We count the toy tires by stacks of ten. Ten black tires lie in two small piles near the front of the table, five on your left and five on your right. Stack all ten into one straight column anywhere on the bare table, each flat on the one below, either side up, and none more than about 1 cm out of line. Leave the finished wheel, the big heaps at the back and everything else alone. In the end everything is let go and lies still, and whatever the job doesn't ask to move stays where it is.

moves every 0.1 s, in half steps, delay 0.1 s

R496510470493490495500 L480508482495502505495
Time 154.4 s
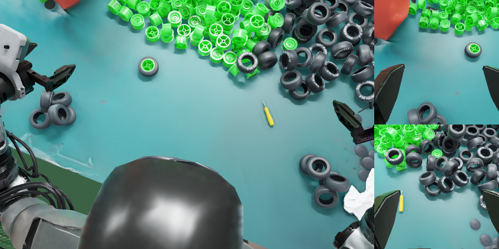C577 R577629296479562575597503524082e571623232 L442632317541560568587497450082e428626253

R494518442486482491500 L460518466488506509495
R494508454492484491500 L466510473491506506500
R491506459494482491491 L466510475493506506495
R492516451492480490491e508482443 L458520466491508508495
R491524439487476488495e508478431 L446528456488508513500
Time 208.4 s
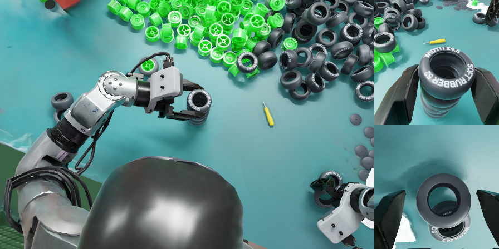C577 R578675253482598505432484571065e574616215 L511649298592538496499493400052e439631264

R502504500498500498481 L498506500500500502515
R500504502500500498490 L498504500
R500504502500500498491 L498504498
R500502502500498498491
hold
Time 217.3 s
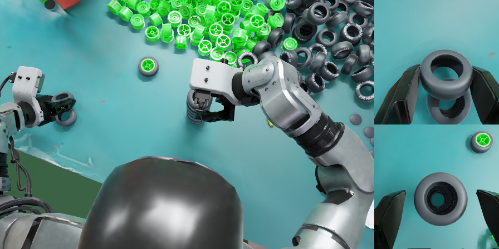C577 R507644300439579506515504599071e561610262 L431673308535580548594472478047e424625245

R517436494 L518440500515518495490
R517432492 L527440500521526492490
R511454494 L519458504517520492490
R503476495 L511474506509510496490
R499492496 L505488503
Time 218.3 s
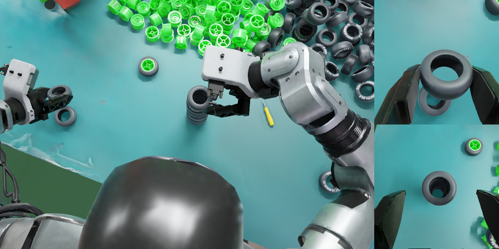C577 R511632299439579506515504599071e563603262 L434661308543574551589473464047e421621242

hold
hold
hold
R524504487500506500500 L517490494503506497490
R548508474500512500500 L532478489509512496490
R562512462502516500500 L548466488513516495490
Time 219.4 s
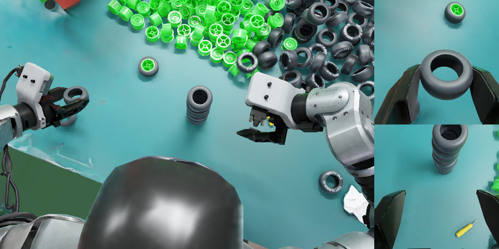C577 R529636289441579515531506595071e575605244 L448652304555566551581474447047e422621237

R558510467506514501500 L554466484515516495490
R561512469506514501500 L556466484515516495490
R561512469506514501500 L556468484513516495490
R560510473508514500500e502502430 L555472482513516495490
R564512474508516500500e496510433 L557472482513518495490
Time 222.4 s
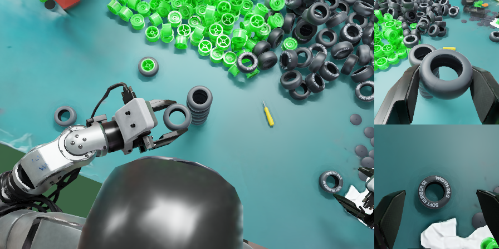C577 R585662260457577548575500567071e573612206 L500632287587536534536500407047e427628247

R499506488
R500504490
R499502494
hold
hold
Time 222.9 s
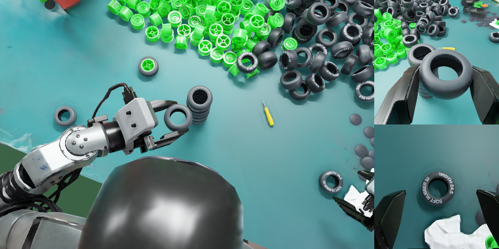C577 R585663258457578546575502566071e573612206 L500632287587536534537499407047e427628248

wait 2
R498512502 L512500516
R497524503 L525502531498500500490
R495538503 L531508538
R494546501 L530516537493500504490
R492546502 L527516531493500504490
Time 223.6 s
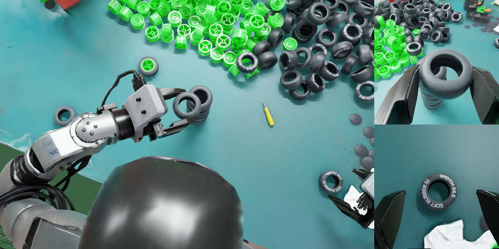C577 R584667260457577547575502566071e573614207 L505631293588534534536499407047e431629254

R494542501 L523514532495498503490
R494538501 L516520527497498505490
R494534501 L513522522
R494530499 L507522513
R494524499 L503518505
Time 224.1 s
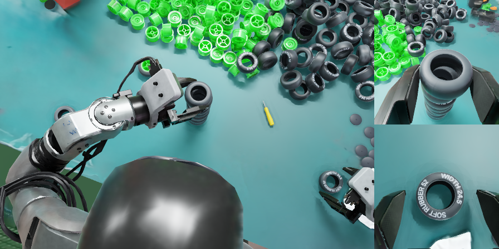C577 R582674261457577547575502566071e571619210 L509635299586537534538497407047e436631261

R496520501 L502514502
R496516501 L502510500
R498512498498498500467 L502504500500502500526
R498508498498498500467 L500502500500502500526
R498504498498498500480 L500500500500500500517
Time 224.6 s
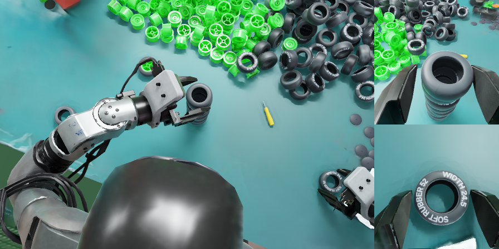C577 R582677261457577547575502566058e571620211 L510637299586537534538497407055e436631260

R498504498498498500492
R498504498498498500493
R498504498498500498493
R497504497
R496488499 L495486497
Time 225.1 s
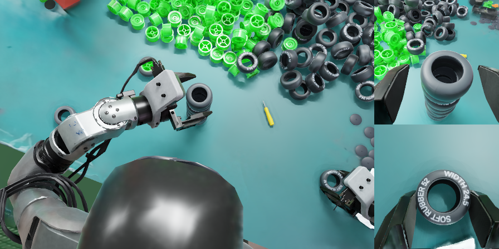C577 R582677262458577547575501566046e571620211 L510638299586538533537497407072e436631260

R496472499 L491476498
R495448503502492500490 L485458497
R495428513504488501490 L483446497
R487424517504478501490 L480438494
R481424516505470503490 L478436492e482462520
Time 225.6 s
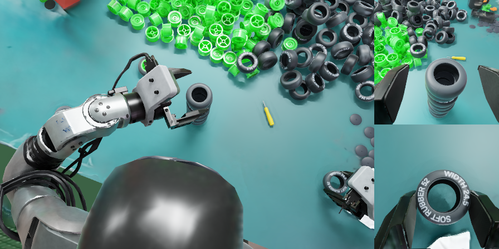C577 R581670261455579542571502571046e573615208 L507630299586537534537498407072e435629262

R486450513505478503490 L484458493e484470512
R493474508504490501490 L493480495
R499488506 L500492498
R501490506 L498496502
R503492505 L498496502
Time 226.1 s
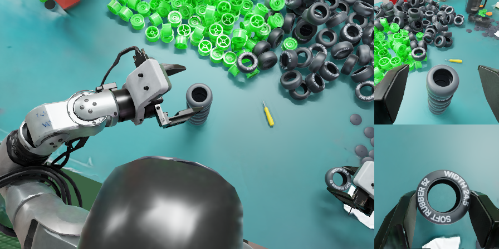C577 R579663262450578537562502579046e574612209 L505624298587537533537497407072e433624264

R503492505 L498496502
R501494504 L498496502
R500496502
hold
hold
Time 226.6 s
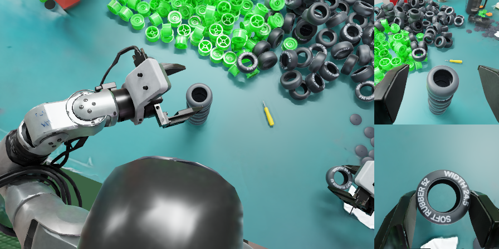C577 R579662262450578538562501579046e574612209 L505624298587537533537497407072e433624264

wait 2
R484486510498498500490 L471508500498498502500
R467470517498494500490 L440514498497494505500
R471474516 L453508498
R466472522502494502490 L453498500504496501500
R460466525500492500490 L442506498502494502500
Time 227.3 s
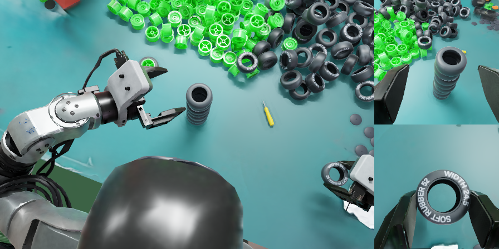C577 R575658264449578535559503580046e575608209 L497626298584541535541495409072e427623257

R449458527500490500490e510464510 L422516498501490506500
R463470520500494500490e508472507 L449502503505494503500
R461472520500494502490 L449504503507496503500
R458468525500494502490 L438514499503494503500
R449458529500490500490 L420524501500490508500
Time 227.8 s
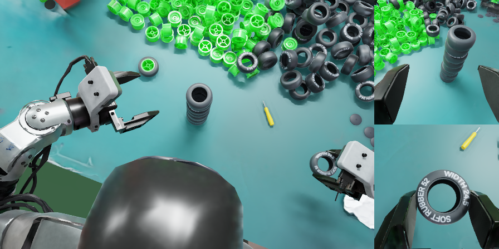C577 R566651269447579531554503584046e577603211 L484630297581543539545495411072e423622246

R463472520500494500490 L446510505503494505500
R463474520500494500490 L447514503503494505500
R458470525500494500490 L438526499499494506500
R447464528500490500490 L422536498498490509500
R463480516498494500490 L447520499501494506500
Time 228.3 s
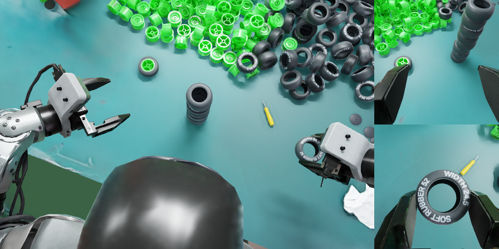C577 R557642275446579528548502588046e579599216 L470635297577547543551495414072e421621236

R463482516496494501490 L447524499501494506500
R458478521496494501490 L440534496497494507500
R446474526496492501490 L425544495496492509500
R464490512494496501490 L448530495497494507500
R464496512492496500490 L450534494497494507500
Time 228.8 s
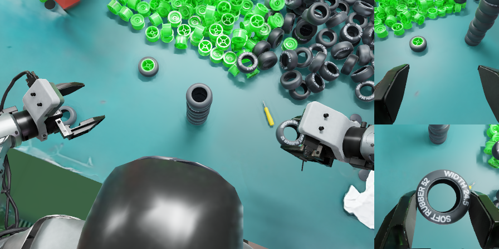C577 R546635281444579524541501591046e579595225 L457641297573550547556496417072e422621230

R457492519494494499490 L443542492495494507500
R447482528496492499490 L430554490496492509500
R468498513492496500490 L453542490495496507500
R468502515493496497490 L455544489493496508500
R458498525495494497490 L448550488493496508500
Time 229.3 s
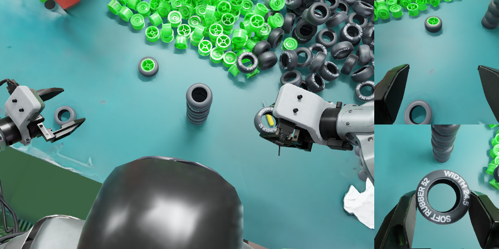C577 R536632285442579519536504593046e579597235 L445648297568553551561498421072e423622228

R452490535499494496490 L442556488493494508500
R470498525497498495490 L457544489495496505500
R478500521497500495490 L465538487495498505500
R478498521501498496490 L469534488495498505500
R478496521 L471532488495498505500
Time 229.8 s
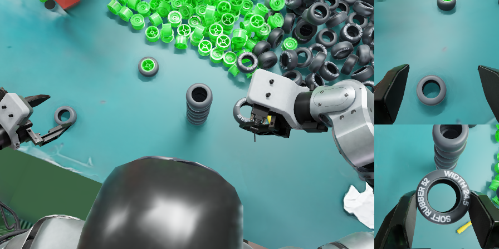C577 R527630289441580514531506595046e575599246 L435657297563556553565499424072e424624229

R482496522503498497490 L477528489495498503500
R486494521 L483524487495500503500
R488494519 L485520489495500503500
R489494517503498497490 L487518488
R489492517 L488518490
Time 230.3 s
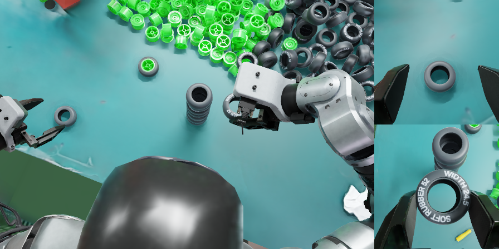C577 R523630291441580512529507596046e573600251 L431661296561558554567499426072e424625230

R490492519 L488518490497502503500
R489494515 L489516488
R493494514 L495512487
R497494513 L500508490
R499494513 L502506491
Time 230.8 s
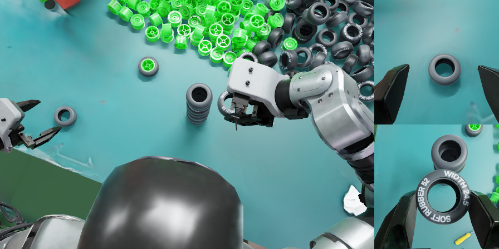C577 R521629292441580511528507596046e571599254 L428663296560558555568499426072e424626232

R500494510 L502508489
R498492511 L502506489
R498492511 L501504494
R500496508 L501504494
R501498504 L501502496
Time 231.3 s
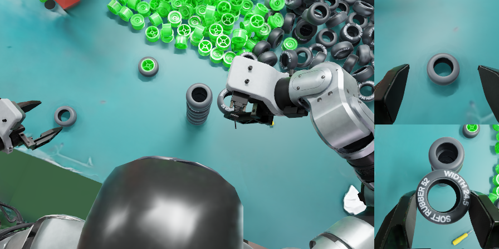C577 R520629293442580512528506596046e571599254 L428663296561558554567499426072e424626232

hold
hold
hold
hold
R481500508498498502490 L503512503
R464502516 L508522507
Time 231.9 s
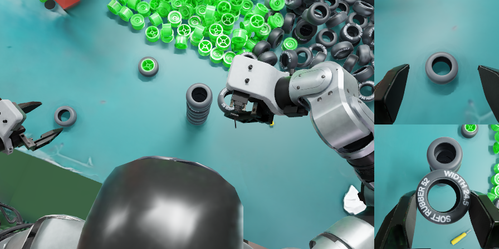C577 R520628294442580513528505596046e570599255 L428664295561559553566499425072e424626232

R457504517497500503490 L510534510
R461506519498504502490 L510540510
R465506518498504502490 L510540510
R467506517 L510538510
R474512514498502502490 L510532508
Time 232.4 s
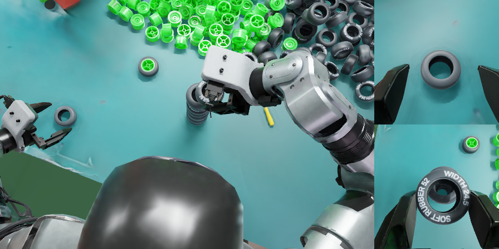C577 R510629297439579511527507596046e564601261 L431670297562559552566498425072e426629234

R482518510 L508528509
R491520506 L508524507
R497520503 L506520507
R500516500 L505516505
R500512500 L506512507
